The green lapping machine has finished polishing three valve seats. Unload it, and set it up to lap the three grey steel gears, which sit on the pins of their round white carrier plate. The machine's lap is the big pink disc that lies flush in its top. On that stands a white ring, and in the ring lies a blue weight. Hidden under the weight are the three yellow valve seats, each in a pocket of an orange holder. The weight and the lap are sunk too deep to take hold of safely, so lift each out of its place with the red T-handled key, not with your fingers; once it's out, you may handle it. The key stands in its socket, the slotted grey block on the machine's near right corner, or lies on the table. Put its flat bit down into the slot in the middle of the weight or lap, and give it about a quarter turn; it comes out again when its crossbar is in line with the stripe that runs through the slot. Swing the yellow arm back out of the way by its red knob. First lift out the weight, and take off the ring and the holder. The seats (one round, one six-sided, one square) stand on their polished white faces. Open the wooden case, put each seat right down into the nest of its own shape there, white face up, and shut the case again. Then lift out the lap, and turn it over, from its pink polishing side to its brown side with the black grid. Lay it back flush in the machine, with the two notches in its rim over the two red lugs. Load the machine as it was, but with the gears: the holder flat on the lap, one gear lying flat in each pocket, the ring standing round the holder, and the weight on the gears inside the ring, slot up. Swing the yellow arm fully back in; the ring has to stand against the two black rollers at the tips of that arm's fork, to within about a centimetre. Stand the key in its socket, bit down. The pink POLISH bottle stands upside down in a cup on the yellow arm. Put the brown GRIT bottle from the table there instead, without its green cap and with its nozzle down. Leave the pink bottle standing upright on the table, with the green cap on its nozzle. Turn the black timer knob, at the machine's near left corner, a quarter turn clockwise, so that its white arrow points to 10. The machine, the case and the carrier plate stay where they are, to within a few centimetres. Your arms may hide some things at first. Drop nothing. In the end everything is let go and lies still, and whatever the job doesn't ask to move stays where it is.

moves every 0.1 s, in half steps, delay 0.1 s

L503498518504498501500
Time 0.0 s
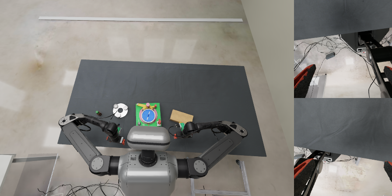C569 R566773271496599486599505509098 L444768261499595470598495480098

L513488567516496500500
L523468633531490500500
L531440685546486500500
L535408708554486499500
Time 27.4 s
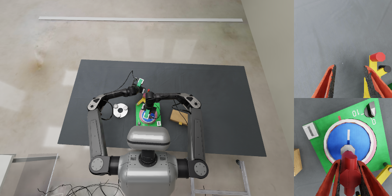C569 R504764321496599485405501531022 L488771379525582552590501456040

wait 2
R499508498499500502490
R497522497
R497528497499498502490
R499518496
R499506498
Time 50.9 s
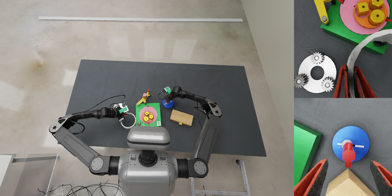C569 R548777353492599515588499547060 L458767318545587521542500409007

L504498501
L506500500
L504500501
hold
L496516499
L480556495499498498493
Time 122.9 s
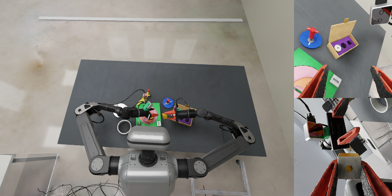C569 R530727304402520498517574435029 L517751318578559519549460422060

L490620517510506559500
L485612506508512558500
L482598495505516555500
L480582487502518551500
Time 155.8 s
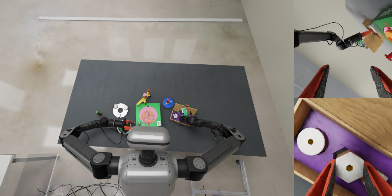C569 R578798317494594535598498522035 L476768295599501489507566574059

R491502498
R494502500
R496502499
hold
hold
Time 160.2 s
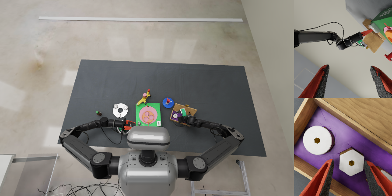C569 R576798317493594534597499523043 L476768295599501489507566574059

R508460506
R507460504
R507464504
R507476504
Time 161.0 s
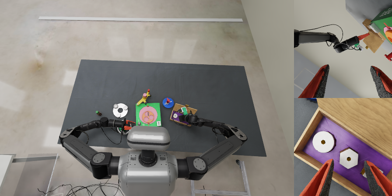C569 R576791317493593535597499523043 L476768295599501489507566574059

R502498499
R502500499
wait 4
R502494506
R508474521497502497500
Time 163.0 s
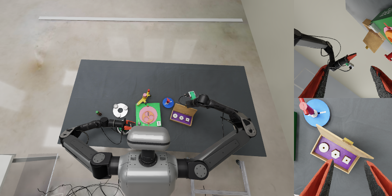C569 R583749331500597525598495520043 L476768295599501489507566574059

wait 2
R499512511499500502500
R503542534495500504500
R512582559491502505500
R516618564487504506500
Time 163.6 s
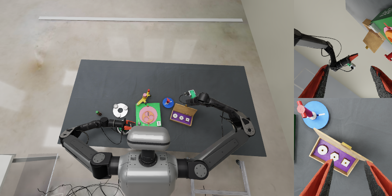C569 R584752336499597523598496520043 L476768295599501489507566574059

R516626550487504504500
R511598526488502503500
R500554506492500502500
R496520501
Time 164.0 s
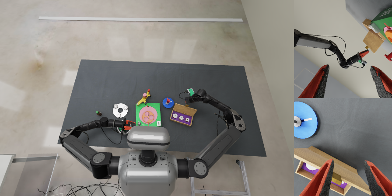C569 R588772345497599516598500518043 L476768295599501489507566574059

R496506501
hold
hold
R496512501502498499494
R496524499500498500494
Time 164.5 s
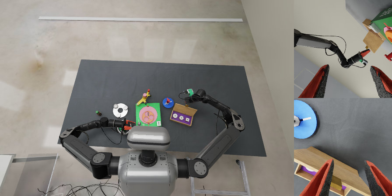C569 R588772345497599517598500518041 L476768295599501489507566574059

R495528497498500501488
R497530497498500501488
R499532498500500500488
R499526496500500500488
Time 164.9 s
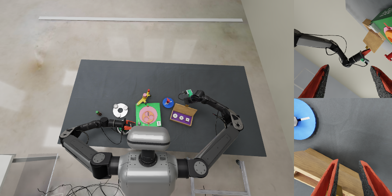C569 R587776345497599516598500519027 L476768295599501489507566574059

R499528496498500501488
R499530498500500500489
R499524498500500500491
R496508487498500501493
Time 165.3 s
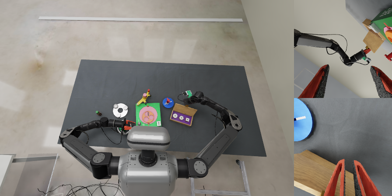C569 R587781345497599516598500519007 L476768295599501489507566574059

R494494479500500500495
R495486474
R499484475
R500486471
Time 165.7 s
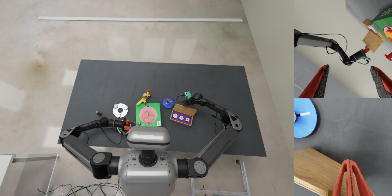C569 R585780342496598517598500520000 L476768295599501489507566574059

R498488469
R498490469
R498490469
R498490469
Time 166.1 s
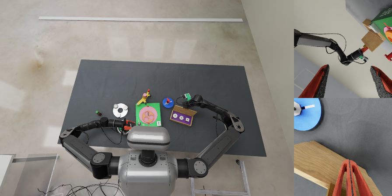C569 R583778337496599517598500520000 L476768295599501489507566574059

R498490471
R498496471
R496500470
R495502468
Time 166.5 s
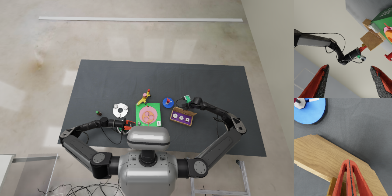C569 R582777333496598517598500520000 L476768295599501489507566574059

R495502466
R496504464
R497504466
R497506468
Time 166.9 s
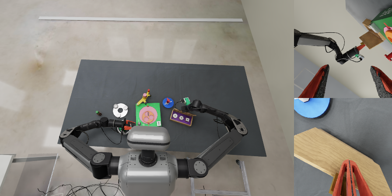C569 R580776327496598518598500520000 L476768295599501489507566574059

R497510466
R494514464
R494514462
R497512468
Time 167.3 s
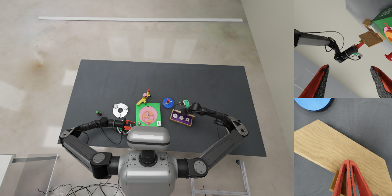C569 R578778322496598518598500520000 L476768295599501489507566574059

R498516469
R498518469
R495522466
R494524464
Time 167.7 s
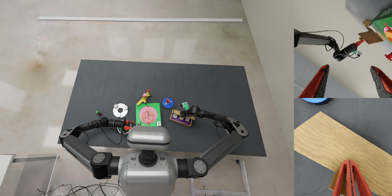C569 R577780319496598518598500520000 L476768295599501489507566574059

R499516473
R499518475
R499522475
R496528472
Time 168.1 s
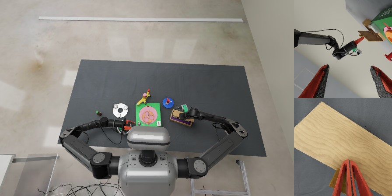C569 R576783315496598518598500520000 L476768295599501489507566574059

R497524474
R497526476
R494528479
R492532477
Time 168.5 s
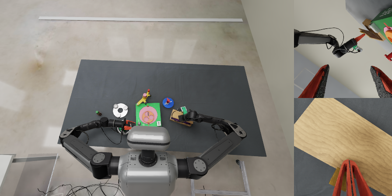C569 R575786312496598518598500520000 L476768295599501489507566574059

R495524481
R495524483
R496528487
R497524488
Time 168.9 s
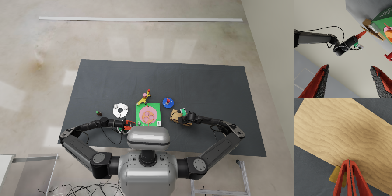C569 R575791310497598518598499520000 L476768295599501489507566574059

R497522488
R498520492
R498518492
R498514492
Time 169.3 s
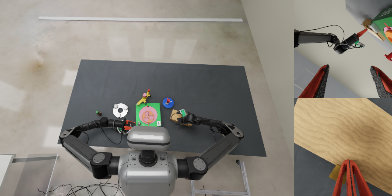C569 R575794309497598517598499520000 L476768295599501489507566574059

R498514494
R498514494
R498512494
R498510494
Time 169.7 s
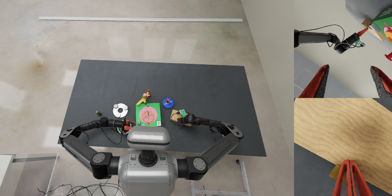C569 R575795309497598517598499519000 L476768295599501489507566574059

R498510494
R498510494
R500498492
R500486492
R500484494
R501474496498502501540
R502468501500502500540
R505462505502502499540
R505460505502502499529
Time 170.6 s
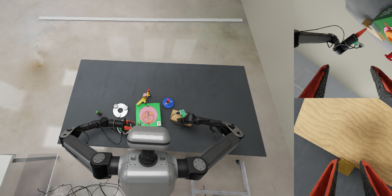C569 R573792307496599515598501520037 L476768295599501489507566574059

R505460505501500498516
R506458507503500497506
R506460507
R505470505
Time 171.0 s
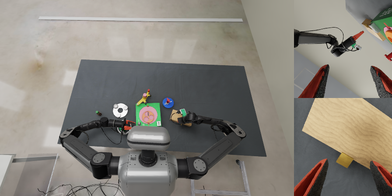C569 R573785307497599515598500520059 L476768295599501489507566574059

R507482504
R507490502
R506494500
R504494501
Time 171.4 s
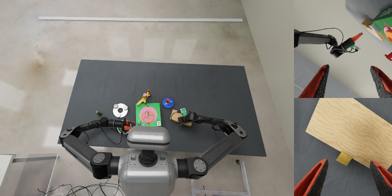C569 R574783308497599516598500520059 L476768295599501489507566574059

R504494501
R504496501
hold
hold
hold
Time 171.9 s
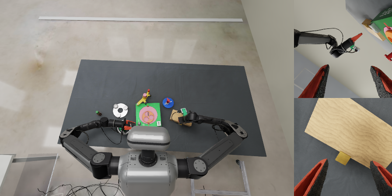C569 R574783308497599516598500519059 L476768295599501489507566574059

hold
L501498498504502499500
L509494489512508499500
L519486478524516495500
L532476464537526492500
L538474452549534488500
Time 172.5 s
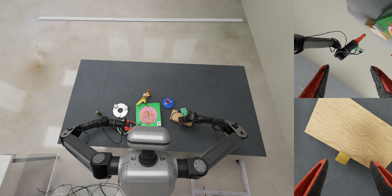C569 R574783308497599516598500519059 L479766292598502480516555582059

L541474445556540486500
L539480439565546486500
L534486436570552484500
L528494438576556483500
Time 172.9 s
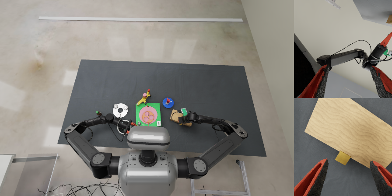C569 R574783308497599516598500519059 L484763282590507457541519589059

L524506445580558482500
L519516455582558481500
L514524469583560483500
L510530485581560486500
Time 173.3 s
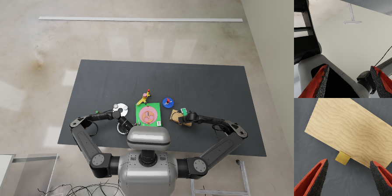C569 R574783308497599516598500519059 L487767271567533434574462556059

L511532503579558486500
L511530518577556485500
L514526529573552488500
L517522537566548490500
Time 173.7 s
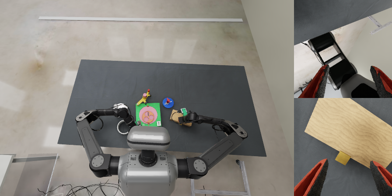C569 R574783308497599516598500519059 L488773274548561437581441505059

L518514541560544492500
L517510539550536494500
L516504535542528494500
L516500527530522496500
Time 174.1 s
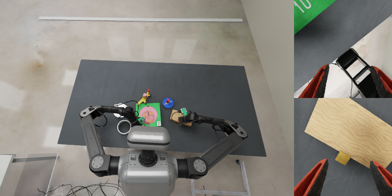C569 R574783308497599516598500519059 L490777282537581454573444460059

L511498516518514497500
L506500507508506500500
L502500499
hold
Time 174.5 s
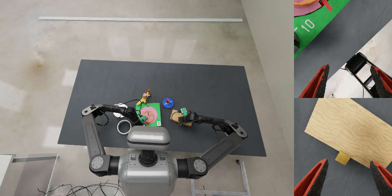C569 R574783308497599516598500519059 L491777285535585460569448449059

hold
hold
L502504506504504499500
L508514521516510498500
L516528541532520497500
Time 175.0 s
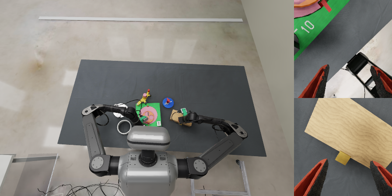C569 R574783308497599516598500519059 L492777286534586462567449446059

L525534559545528496500
L534532571553532496500
L540528576555532497500
L544518575554530499500
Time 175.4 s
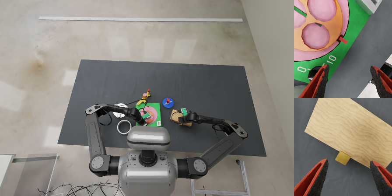C569 R574783308497599516598500519059 L497784302531595491550475417059

L541510565548526501500
L535502550537520500500
L523502529523512500500
L510502512508504500500
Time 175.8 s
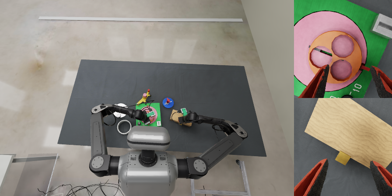C569 R574783308497599516598500519059 L504784313531594513537500407059

L502504501
hold
hold
hold
L503514497498502501517
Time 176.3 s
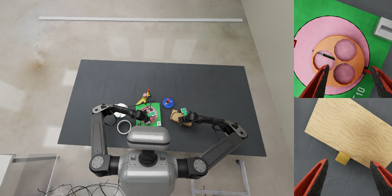C569 R574783308497599516598500519059 L504784314531594513537501407059

L505526496500504500517
L507522496499504498510
L505524495
L504526499500504500500
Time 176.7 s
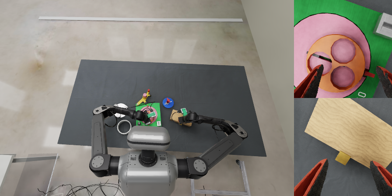C569 R574783308497599516598500519059 L504789313531594512535501406075

L502522499
L503522497
L504524499
L501518498
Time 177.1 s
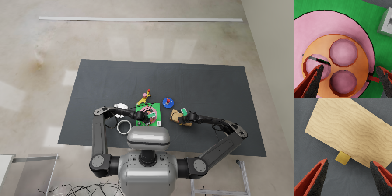C569 R574783308497599516598500519059 L505792313531594512533501406075

L501512498
L502506501
L502504501499500498460
L500502500499500498460
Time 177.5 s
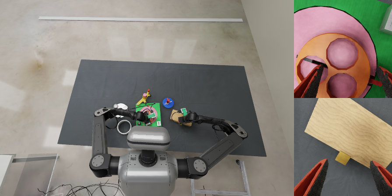C569 R574783308497599516598500519060 L505794313531594512533501406069

L498502501500498500460
L498502501500498500460
L500502500500500500460
L500502500500500500460
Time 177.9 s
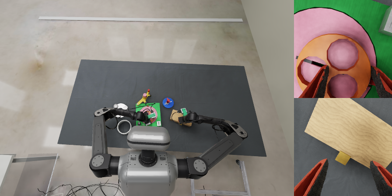C569 R574783308497599516598500519059 L505795313532594512533501406058

L498494501
L498488499
L498476499
L500468500
L499462504
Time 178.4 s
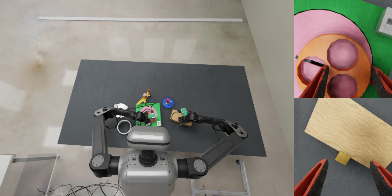C569 R574783308497599516598500519060 L505792312533594512533500406058

L499464502
L500464500
L500468500
L501480502
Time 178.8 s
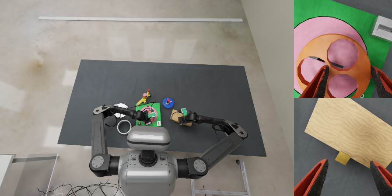C569 R574783308497599516598500519059 L505786313532594512534500406058

L498492501
L498496499
hold
hold
hold
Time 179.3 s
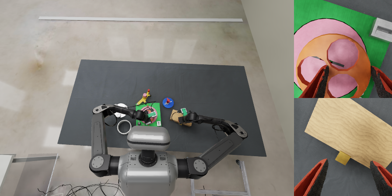C569 R574783308497599516598500519060 L505785313532594512533500406058

hold
hold
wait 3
L477492523499490502490
L418466577496462507490
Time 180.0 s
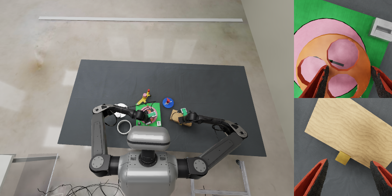C569 R574783308497599516598500519060 L505785313532594511534500406058

L349424638496430509490
L306384668500408506490
L314370645499410498490
L370400592500438494490
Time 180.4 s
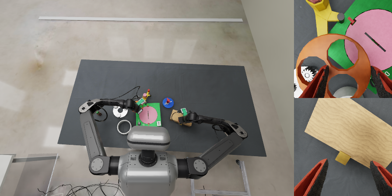C569 R574783308497599516598500519060 L474766337519596521577498436058

L439452542503472495490
L486492508501494498490
L503504497
L502504499
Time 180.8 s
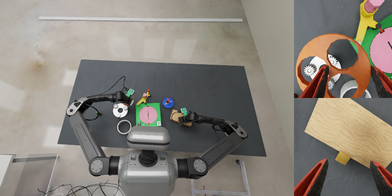C569 R574783308497599516598500519060 L466759343518595524584498446058

hold
hold
hold
hold
